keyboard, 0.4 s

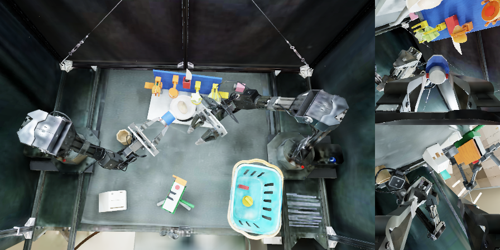R 30 875 230, -80 18 -58, 43 -49 -76, 61. L -93 866 278, 74 -7 67, -65 -37 67, 37. Camera 1043, 1 95 30, 100 -1 0

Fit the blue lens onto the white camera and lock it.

R> a14 f7 s6 k15 e9 l3 L> d7 f23 s56 i7 e11 j6 x37
